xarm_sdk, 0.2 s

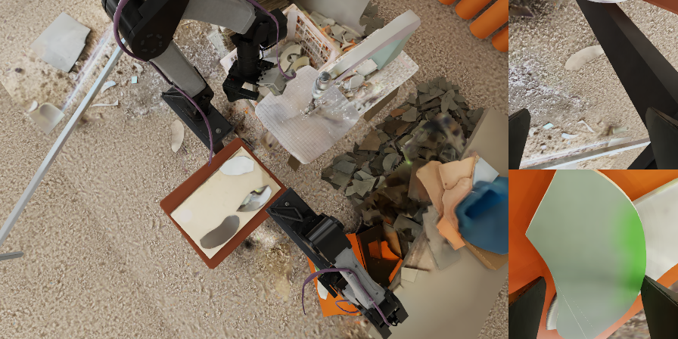R -10 -495 -479, -3 -10 -99, -100 1 3, 68. L 133 204 20, -19 -20 -96, -89 -39 25, 84. Camera -91 -108 747, 12 13 -98, 74 -68 0
right.set_servo_cartesian([-10.1, -494.7, -478.7, 178.5, -5.9, -90.6])
right.set_gripper_position(665)
left.set_servo_cartesian([132.6, 203.6, 20.4, 165.2, -6.3, -64.8])
left.set_gripper_position(816)

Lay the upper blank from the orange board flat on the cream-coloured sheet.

right.set_servo_cartesian([0.3, -489.3, -451.6, 180.2, -5.2, -88.0])
right.set_gripper_position(262)
left.set_servo_cartesian([130.0, 232.6, -7.4, 164.5, -5.4, -58.2])
left.set_gripper_position(820)
